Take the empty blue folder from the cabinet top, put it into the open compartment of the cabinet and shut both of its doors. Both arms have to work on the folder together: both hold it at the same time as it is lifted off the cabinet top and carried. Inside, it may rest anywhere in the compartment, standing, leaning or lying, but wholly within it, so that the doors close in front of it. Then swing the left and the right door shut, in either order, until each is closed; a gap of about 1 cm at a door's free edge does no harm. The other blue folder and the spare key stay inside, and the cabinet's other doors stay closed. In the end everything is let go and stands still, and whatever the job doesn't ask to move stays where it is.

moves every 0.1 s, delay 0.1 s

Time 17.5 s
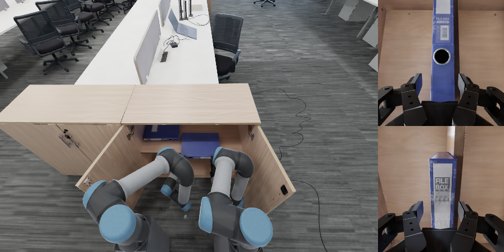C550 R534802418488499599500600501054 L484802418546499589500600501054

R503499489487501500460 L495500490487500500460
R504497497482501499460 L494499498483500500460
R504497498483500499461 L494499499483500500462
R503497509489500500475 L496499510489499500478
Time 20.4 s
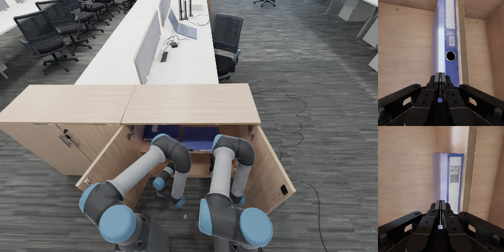C550 R534788416491524597499597476002 L477788416549524584497597475001

R506437479483496499499 L474437482485502504499
R509434486482495499499 L472435489483501504499
R509434486481494500499 L471435489483501504499
R509434487481495500499 L472434489483501504499
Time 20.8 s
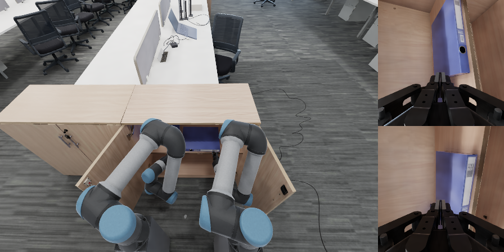C550 R536765410487543589501590457002 L467765410548542577490590457001

R509433487481495499499 L471434489483501505499
R511434486481495499499 L470435488483501505499
R513435484481494499499 L469436487483501505499
R516441481482494500499 L468442484484501504499
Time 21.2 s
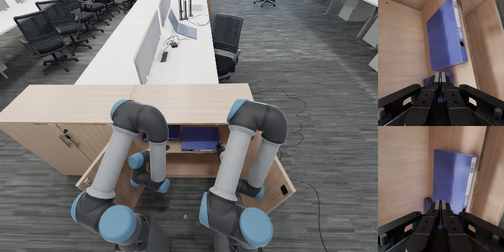C550 R540741406481562576504578437002 L456741406545561565484578439001

R518445479483495500499 L467447483485502504499
R522453476484495500499 L465454481486502504499
R525456474485496499499 L464457480487502504499
R530461471485496499499 L461461475487501504499
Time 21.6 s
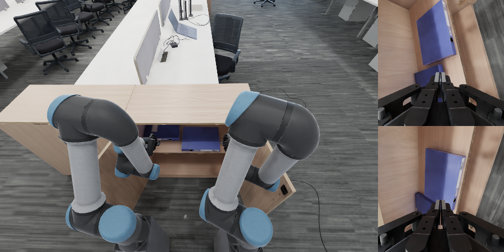C550 R547721399477577560508563423002 L443722400542575551478563426001

R533463469485496499499 L458462473486501504499
R541465467484496500499 L452464468486501504499
R546467465485496499499 L448466467486502503499
R551471463485496499499 L445471463487502503499
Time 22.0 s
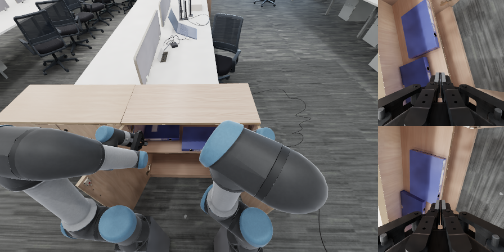C550 R559708387474587542512546412002 L427709390538585536474548416001

R553474462486496499499 L444473462487502503499
R555478462486496499499 L443477461487502504499
R556479463487497499499 L442479461487502504499
R560483469487496499499 L439482466487502503499
